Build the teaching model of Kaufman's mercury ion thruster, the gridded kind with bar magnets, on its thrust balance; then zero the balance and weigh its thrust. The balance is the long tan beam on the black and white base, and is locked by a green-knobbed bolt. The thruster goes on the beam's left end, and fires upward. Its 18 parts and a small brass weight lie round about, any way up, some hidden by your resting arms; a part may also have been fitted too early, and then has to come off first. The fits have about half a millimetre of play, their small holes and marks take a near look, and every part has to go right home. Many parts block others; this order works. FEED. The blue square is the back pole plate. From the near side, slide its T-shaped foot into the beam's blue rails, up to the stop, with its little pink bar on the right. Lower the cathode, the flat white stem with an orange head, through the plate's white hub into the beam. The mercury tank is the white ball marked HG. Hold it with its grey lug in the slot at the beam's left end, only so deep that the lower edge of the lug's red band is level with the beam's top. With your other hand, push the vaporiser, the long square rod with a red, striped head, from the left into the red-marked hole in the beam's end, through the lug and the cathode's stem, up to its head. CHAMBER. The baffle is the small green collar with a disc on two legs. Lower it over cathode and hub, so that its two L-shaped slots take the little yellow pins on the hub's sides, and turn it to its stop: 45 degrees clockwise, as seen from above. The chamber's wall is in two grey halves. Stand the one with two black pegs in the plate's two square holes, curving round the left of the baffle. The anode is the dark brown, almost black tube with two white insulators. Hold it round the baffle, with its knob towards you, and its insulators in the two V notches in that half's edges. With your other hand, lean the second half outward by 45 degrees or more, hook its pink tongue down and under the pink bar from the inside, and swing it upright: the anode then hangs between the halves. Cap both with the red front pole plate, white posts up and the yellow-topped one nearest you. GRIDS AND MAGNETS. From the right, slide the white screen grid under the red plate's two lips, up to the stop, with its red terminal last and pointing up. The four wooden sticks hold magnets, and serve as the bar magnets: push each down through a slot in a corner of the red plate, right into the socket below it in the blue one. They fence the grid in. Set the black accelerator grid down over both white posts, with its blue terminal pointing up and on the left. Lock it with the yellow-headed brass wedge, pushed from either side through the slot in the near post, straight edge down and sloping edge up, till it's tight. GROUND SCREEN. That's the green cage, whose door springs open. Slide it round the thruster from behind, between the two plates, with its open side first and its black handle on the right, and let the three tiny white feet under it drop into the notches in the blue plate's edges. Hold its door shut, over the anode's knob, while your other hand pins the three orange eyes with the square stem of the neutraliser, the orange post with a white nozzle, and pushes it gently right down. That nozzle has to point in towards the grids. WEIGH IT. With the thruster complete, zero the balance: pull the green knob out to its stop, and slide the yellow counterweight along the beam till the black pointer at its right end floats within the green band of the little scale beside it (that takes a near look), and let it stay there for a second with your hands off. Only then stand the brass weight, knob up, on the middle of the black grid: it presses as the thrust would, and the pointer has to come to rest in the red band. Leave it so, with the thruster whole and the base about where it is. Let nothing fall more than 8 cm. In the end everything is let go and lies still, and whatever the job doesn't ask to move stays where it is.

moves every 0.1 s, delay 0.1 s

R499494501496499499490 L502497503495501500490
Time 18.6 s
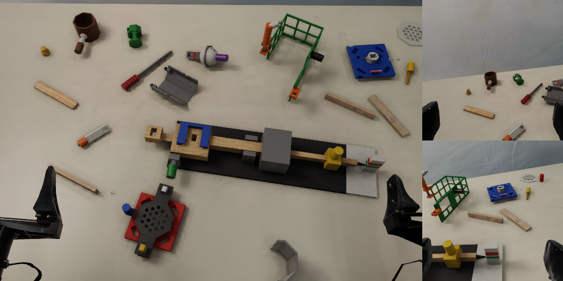C564 R580633301505528596598516491100 L433618301501507600599512498100

R498488503492498499490 L505495505490502501490
R495477510485496498495 L510490512481505502495
R493468517479494497500 L515486518474507503500
R491469526476492496500 L518487524470509503500
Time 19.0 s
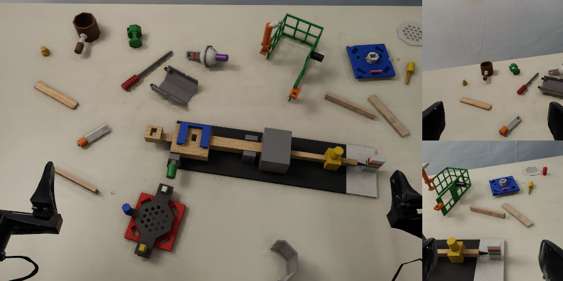C564 R579629302502539592599514492090 L435616303504522598599512493091

R490473532475490496500 L520491527468511503500
R489485529480486495500 L515500525471511502500
R487494525484483495500 L511507522474510501500
R485500518490480495500 L506510517481510498500
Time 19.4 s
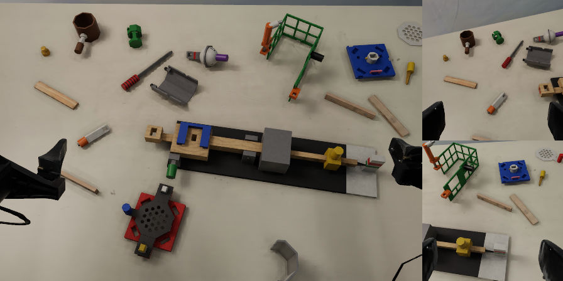C564 R575620311495561579600507501090 L439614311512554583597511479091

R485501514494479494500 L503509514486509496500
R486498512499479495500 L501505511492508496500
R487495513502479495500 L502500510496506496500
R490494512504483497500 L502498506499504497500
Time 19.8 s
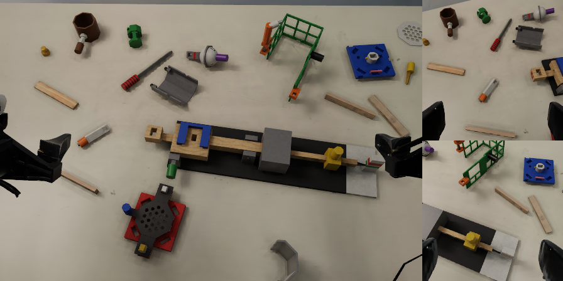C564 R571621315482567572597501523090 L439618315520566572595505470091

R492493511504486498500 L502497504500502497500
R495495507503492499500 L502498503
R497496504502496500500 L502498503
R499497502 L501498503
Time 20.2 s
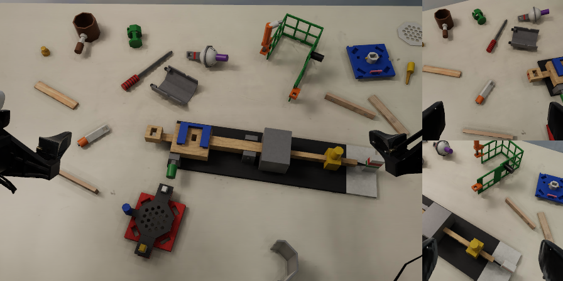C564 R568620318473564572593497537090 L439617316522566572595503468091

R499498502 L501499502
R499499502 L501498502
R499499502 L501498501
R499499501
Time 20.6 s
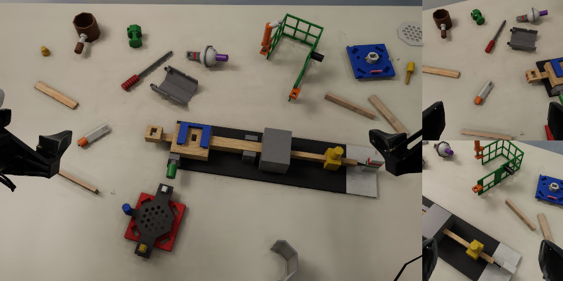C564 R568619318473564572593497537090 L440617317524566572594502467091

hold
hold
hold
hold
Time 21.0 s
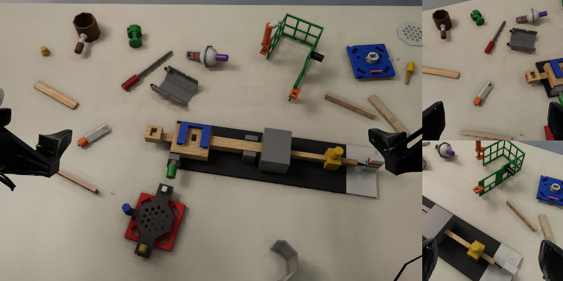C564 R568619318472564572593498538090 L440617317524566572594501467091

hold
R503499507496502501460 L504511503496503499500
R506497515492504503460 L507522506492507498500
R512498530486510505474 L514543508486513493500
R516500540481514507493 L521558507482518489500
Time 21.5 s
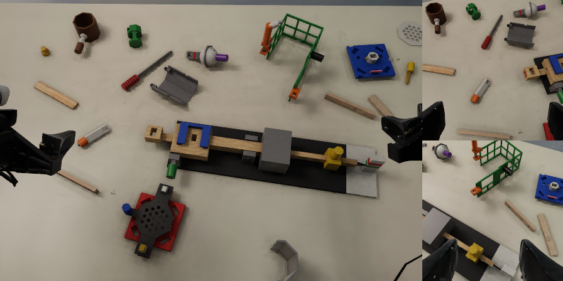C564 R569618322473567569594502535053 L441622318528569566593498463091

R520507550478519506500 L526568503481519484500
R522512555478522505500 L527572499482518481500
R523520558479524503500 L526568495485514479500
R523525560480526502500 L525562493488511479500
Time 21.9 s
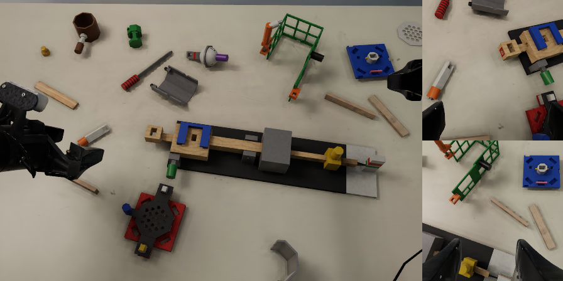C564 R575620340481581556598515512049 L448645321552574542582471450091

R522532560482528500500 L519547493492507483500
R522537560484529497500 L515535492495504486500
R520543558487530495500 L510518493498502492500
R519546557489531494500 L507507493499502495500
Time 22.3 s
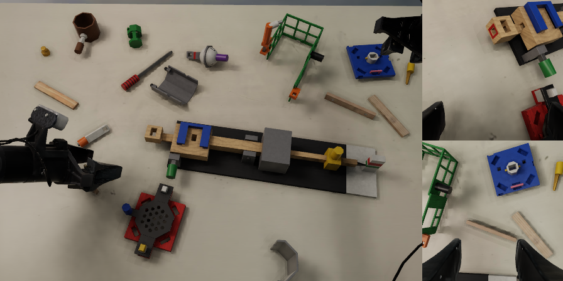C564 R581632361496591541597514478049 L453661320567567532571453448091

R517549552493531492500 L505501494499502497500
R516550548495530491500 L505499493
R512541537498524491500 L504499494
R509531527500519492500 L504499494
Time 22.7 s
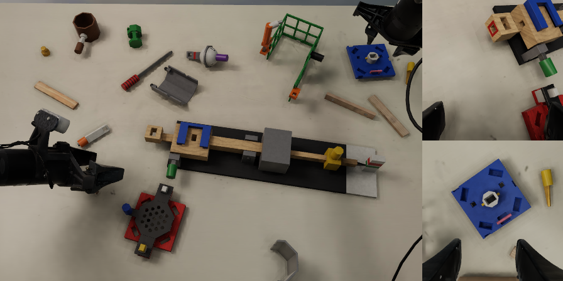C564 R586650379515594530584503446049 L453662320569565531570451448091

R506514514501511495500 L504500494
R503502506501505496500 L503500495
R502496502501502497500 L502500497
R502495501
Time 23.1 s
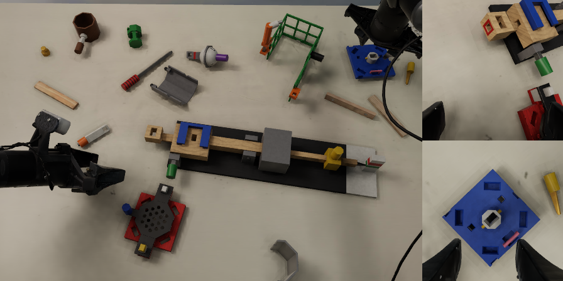C564 R586657384523594527577499436049 L454662319570565531569450448091

R501496500
R501496500
R501497499
R500497499
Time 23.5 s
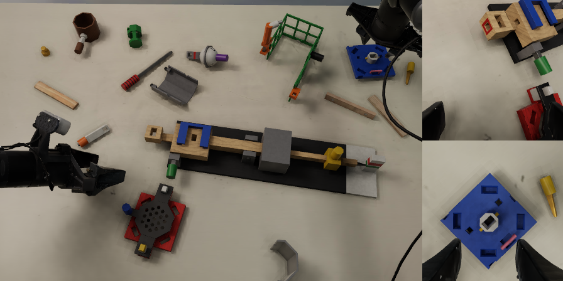C564 R587657384525593527577498436049 L454662319570565530569450448091

R500498500
R500498500
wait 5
R502504501
R504509503
R506520507
R508530510
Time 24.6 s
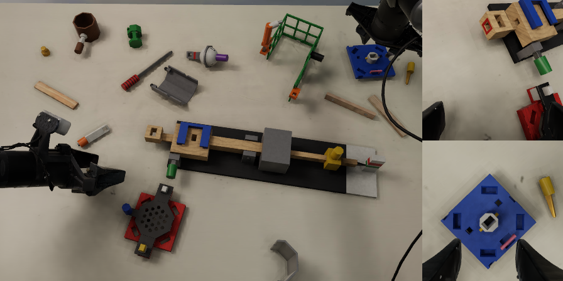C564 R587657385525593527577498436049 L454662319570565530569450448091

R510535512
R510533512
R508523510
R506515509
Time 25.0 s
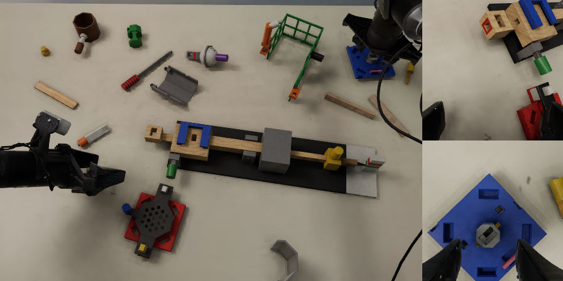C564 R589666386525593526577497436049 L454662319570565530569450448091

R505509507
R504506506
R504504505502499500483
R504504505502499500483
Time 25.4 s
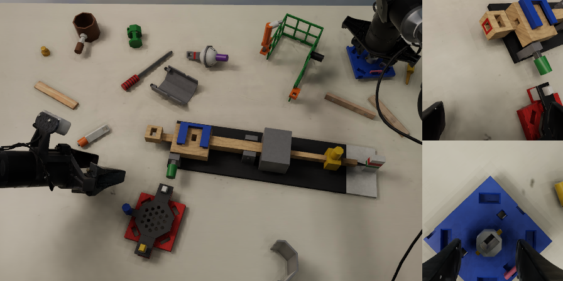C564 R589668387525593526577497436045 L454662319570565530569450448091

R504505504501500500492
R503505502
R501504501
hold
